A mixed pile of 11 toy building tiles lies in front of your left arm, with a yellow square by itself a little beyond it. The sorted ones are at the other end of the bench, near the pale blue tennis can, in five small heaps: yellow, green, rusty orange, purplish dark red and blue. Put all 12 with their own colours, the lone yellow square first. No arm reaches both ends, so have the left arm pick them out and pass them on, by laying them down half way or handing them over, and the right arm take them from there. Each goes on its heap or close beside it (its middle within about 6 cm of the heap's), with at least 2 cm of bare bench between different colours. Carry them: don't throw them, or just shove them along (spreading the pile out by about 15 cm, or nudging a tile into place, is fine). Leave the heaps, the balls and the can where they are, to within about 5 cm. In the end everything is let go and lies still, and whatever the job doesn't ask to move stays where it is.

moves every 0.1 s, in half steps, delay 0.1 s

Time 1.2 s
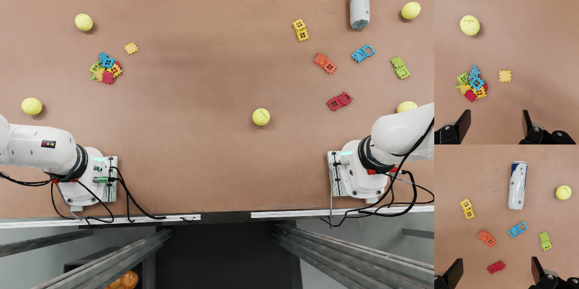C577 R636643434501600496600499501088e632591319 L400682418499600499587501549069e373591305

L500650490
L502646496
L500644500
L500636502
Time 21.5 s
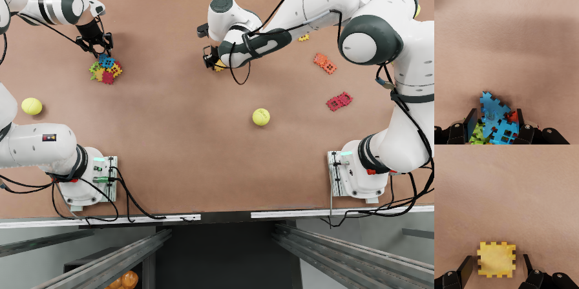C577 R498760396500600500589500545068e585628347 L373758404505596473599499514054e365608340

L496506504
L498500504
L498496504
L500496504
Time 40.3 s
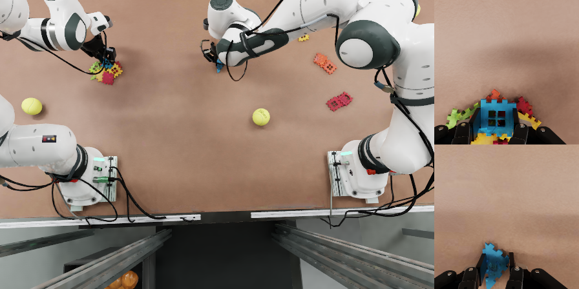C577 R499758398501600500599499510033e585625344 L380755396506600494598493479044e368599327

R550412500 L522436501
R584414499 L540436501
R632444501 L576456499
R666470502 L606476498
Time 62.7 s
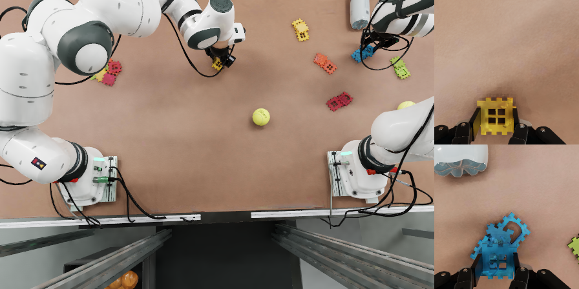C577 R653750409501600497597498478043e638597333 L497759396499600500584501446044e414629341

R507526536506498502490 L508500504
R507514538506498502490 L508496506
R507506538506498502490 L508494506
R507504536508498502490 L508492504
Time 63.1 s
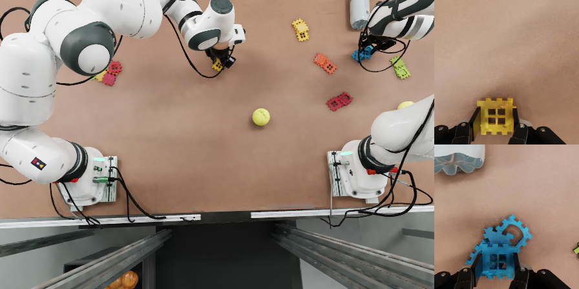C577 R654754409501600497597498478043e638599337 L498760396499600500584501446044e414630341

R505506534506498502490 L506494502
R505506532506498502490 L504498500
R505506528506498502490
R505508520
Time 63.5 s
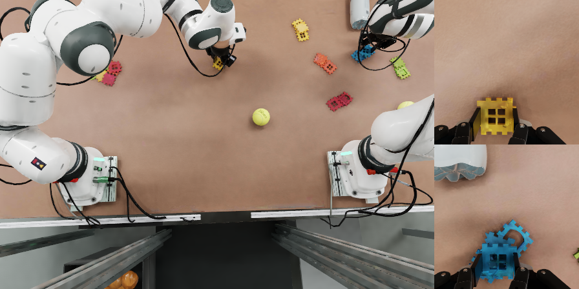C577 R654754412500600499598500478043e639600337 L498759397500600501584501446044e414630341

R504506510
R502504502
hold
R500496498
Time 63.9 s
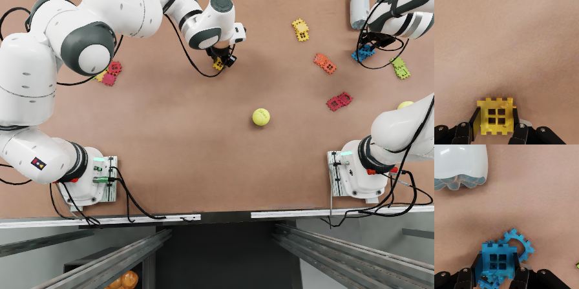C577 R654755414500600500598500479043e639601339 L498759397500600500585500447044e414630341

R500494498
R498494498
R498494498
R498494498
R498494498
R498494498
R500494498
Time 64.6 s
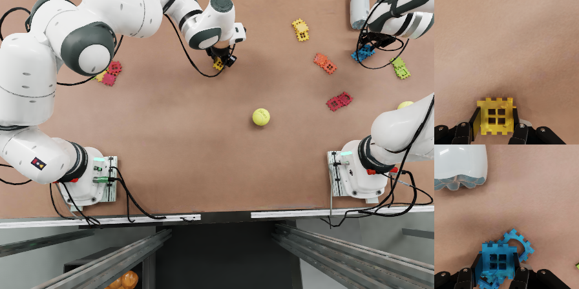C577 R654755414500600500598500479043e639601339 L498759397500600500585500447044e414630341

R500494496500500500525 L498498500500500500517
R500496496500500500525 L498498500500500500517
R500498496498500500525 L500498500500500500517
R498500494498500500520 L500498498500500500511
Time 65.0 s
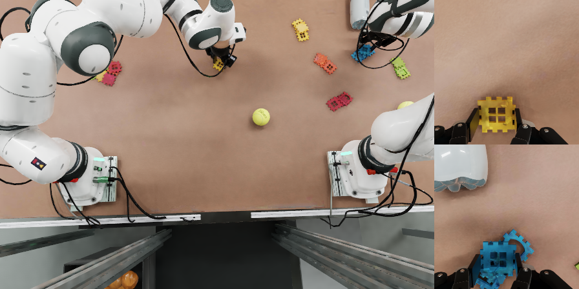C577 R655755414500600501598500479055e639601339 L498759397500600500585500447055e414630341

R498492494498500500507 L500494498
R498482494 L498490498
R494454492 L498470500
R488426492 L496450500
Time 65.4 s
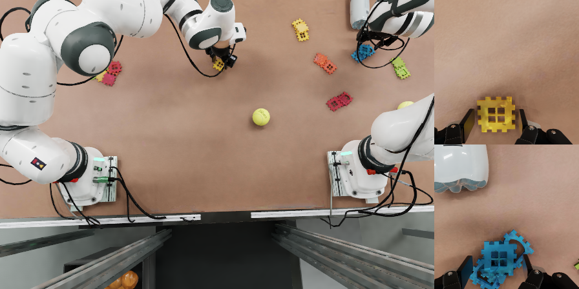C577 R654753414500600501598500479068e638599337 L499759397500600500585500447061e414629341

R456424486 L484422497
R429430481 L470400493500500502500
R383458474498504500500 L438400490500496502500
R351482467498506498500 L408410485498492502500
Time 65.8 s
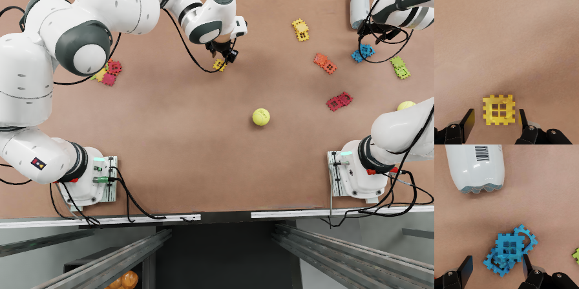C577 R646743414499600501598501480068e635596330 L499749399500600501586500448061e411625339

R329498464498510498500 L371440477498486504500
R321504465498510496500 L345464474498482504500
R325502470498512496500 L331482472498478504500
R329500476500514496500 L329490472500472504500
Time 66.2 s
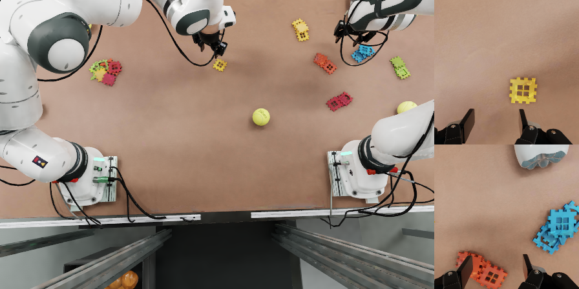C577 R618742410498600499597502476068e629594326 L482742399498600499589502455061e404615335

R333500478500516496500 L329492472502468504500
R333500480502518496500 L331490470504464504500
R330500486502518496500 L335488470506462504500
R328502492502520496500 L337488470506462504500
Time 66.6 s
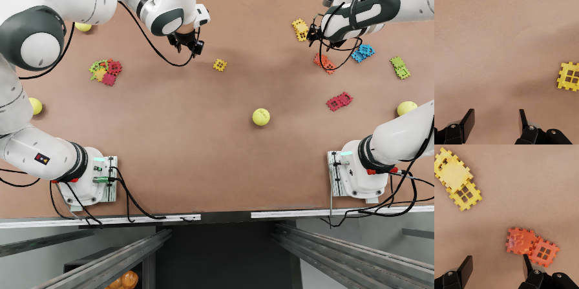C577 R592742405498600500595502468068e622594325 L459742398495600498595505469061e395607331

R324506496500520496500 L337488470506462504500
R322512498498522496500 L337488470506462504500
R320518499498520496500 L339488470506460504500
R320522501498520496500 L341488470506460504500
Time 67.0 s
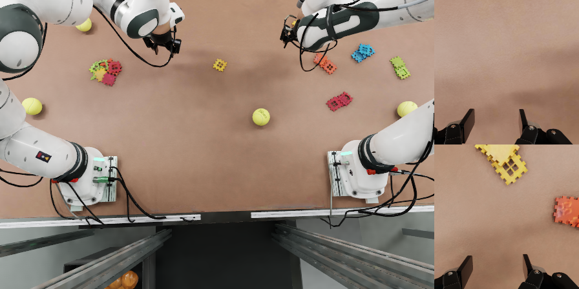C577 R565739401498600501592502460068e615596326 L437742397491600498599508487061e388601326

R318524501496520496500 L343490468506462502500
R318524501496518494500 L345490468506462502500
R316524501498516494500 L345494468506464502500
R314524503498514494500 L347498468506466502500
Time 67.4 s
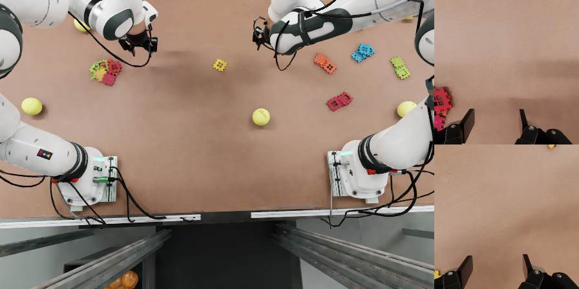C577 R538739398498600500588502453068e606601330 L414742396489599497599511505061e382597321

R314532503498512496500 L355502471506472502500
R316538505500512496500 L363506471506476502500
R336542510500510496500 L387504474506484502500
R357544513500508494500 L409504477504490502500
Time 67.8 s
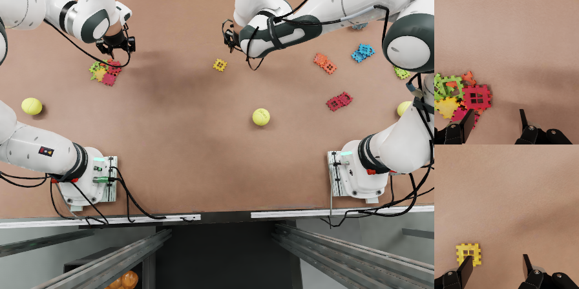C577 R515740394498600500586502450068e596608334 L396744395489599495598512518061e377595319

R401542518500508494500 L439498478504496502500
R437536526500506494500 L461496481
R471528529502506494500 L477494483506504502500
R491522530502506494500 L485492483506504502500
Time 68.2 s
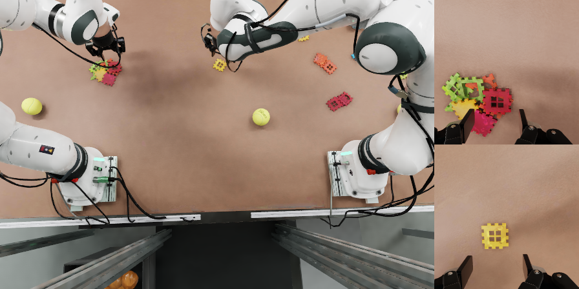C577 R498743393498600498586501449068e587616337 L388745395489599494597512523061e375595319

R499518526504506494500 L485492483506506502500
R501516522504506494500 L485492483506506502500
R503518518502506494500 L485492483506506502500
R503518518502506496500 L487492482
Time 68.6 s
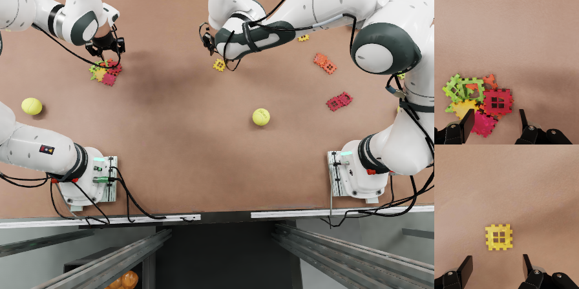C577 R498743394498600499586501449068e586617338 L387745394488599495597512522061e375595318

R501518516 L491492486
R500514512 L496494492
R500508508 L502496498
R500502504 L504500502
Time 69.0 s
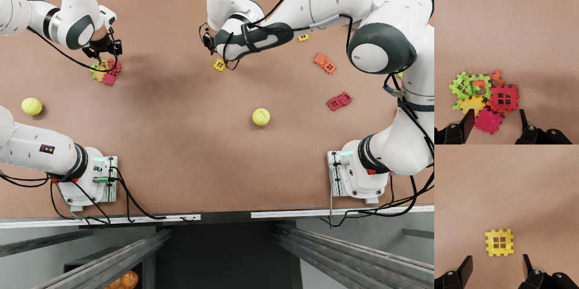C577 R498746396500600500585500447068e585619339 L385743392488599498597512520061e373594315

L504504504
R500494498 L504506504
R500496494 L502506504
R500496494 L500506504
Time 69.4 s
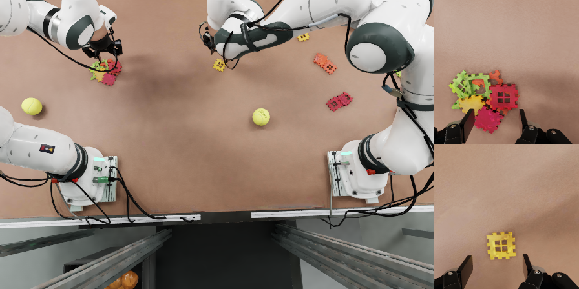C577 R498746397500600500584500446068e585620339 L386743392488599498597512521061e373593315

R500496494 L500506504
R502498496 L500506504
R504498498 L500506504
R504498498 L502506504
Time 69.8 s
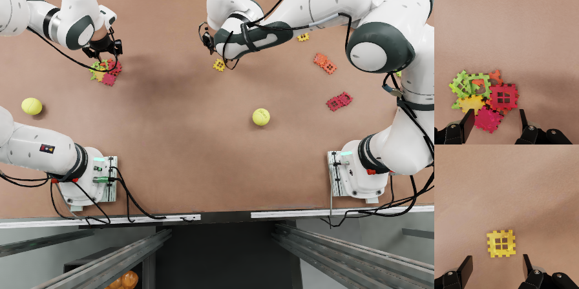C577 R498746396500600500584500446068e585620339 L386743392488599498597512521061e373593315

R504498498 L502506504
R504498498 L502504506
R504498498 L502502506
R504498498 L502500506
R504498498 L502500504
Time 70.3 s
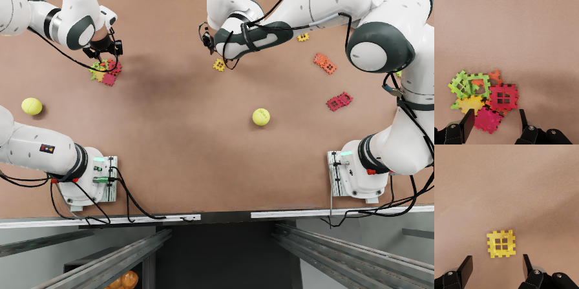C577 R498746396500600500584500446068e585620340 L386744392488599497597512521061e374594316

R504498498
R504498498
R502498498
R502498498
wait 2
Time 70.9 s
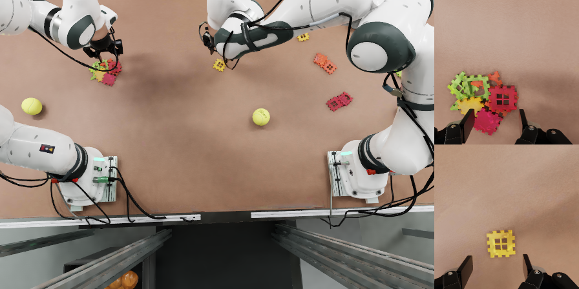C577 R498746396500600500584500446068e586619339 L386744393488599497597512521061e374594316

hold
hold
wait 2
R504510502500496500500 L496508500498498504500
R508520504500492500500 L494518502498498508500
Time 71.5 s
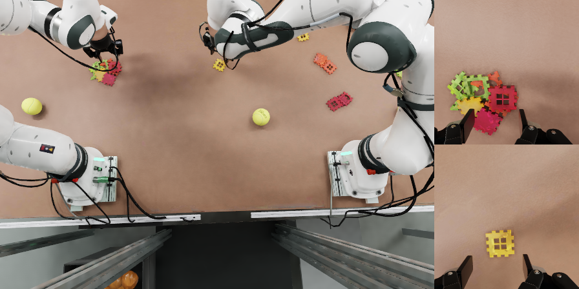C577 R499746396500600500585500447068e586619339 L386744393488599497597513521061e374594317

R506536504500492500500 L496536502498498508500
R502550506 L498550502498500506500
R496560508 L502560504
R488566510 L502562504
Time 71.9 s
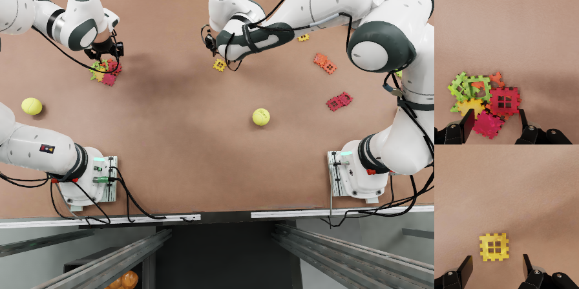C577 R501749395502600499586498449068e585620340 L385749392484599497596516522061e374596320

R486562511 L500554506
R486554513 L498544506
R485540515 L498528508
R485530517 L498518508
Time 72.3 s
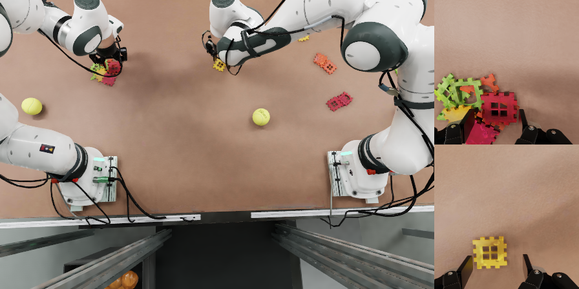C577 R501756394502600498586498449068e584623341 L386756392485599496596516521061e376599326

R485524519 L498510508
R483522519 L496508506
R483522519 L496508506
R483524517 L496508504
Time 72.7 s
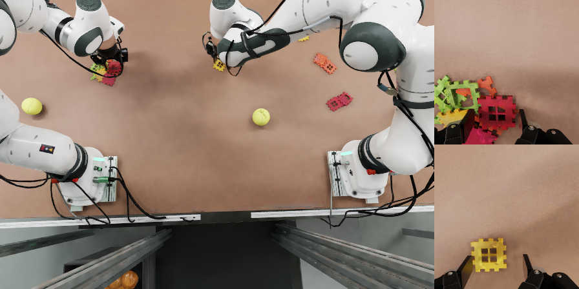C577 R501757394502600498586498449068e584623342 L386758392485599496596516521061e376600328

R483524517 L496506504
R483522519 L496504504
R483520519 L496504506
R483518519 L496502506
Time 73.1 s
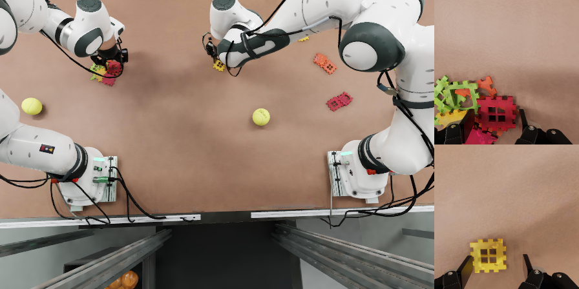C577 R501757394502600498586498449068e584624342 L386758392485599496596516521061e376600328

R483518519 L498502504
R483516519
R483516517
R486512511
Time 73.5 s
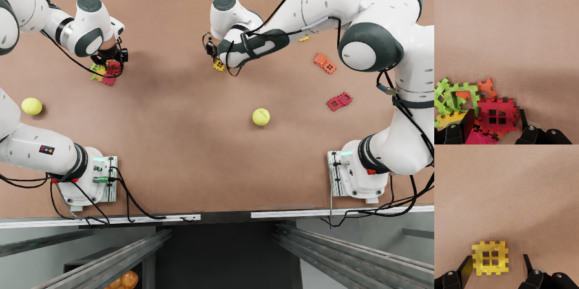C577 R501759396500600499586499449068e583625343 L385758393484599497596516521061e377600329

R490508508
R492502502
R496498500
R500494498
